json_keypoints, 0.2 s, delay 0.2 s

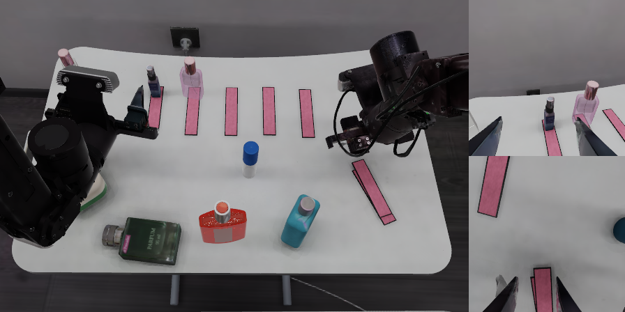R 343 -228 67, 25 5 -97, 27 -96 1, 33. L 398 171 136, 96 -21 -17, -21 -98 1, 65. Camera -5 -5 691, 45 -1 -89, 0 -100 1
{"right": {"points": [313.2, -234.3, 182.9, 335.6, -202.3, 66.4, 349.9, -253.3, 67.1]}, "left": {"points": [282.5, 196.2, 156.6, 389.1, 129.6, 136.4, 407.0, 212.6, 135.8]}}

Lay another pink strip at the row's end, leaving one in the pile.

{"right": {"points": [296.4, -244.1, 172.4, 318.3, -209.9, 56.3, 334.8, -260.9, 56.8]}, "left": {"points": [282.6, 196.3, 156.7, 389.2, 129.5, 136.5, 407.1, 213.0, 135.9]}}
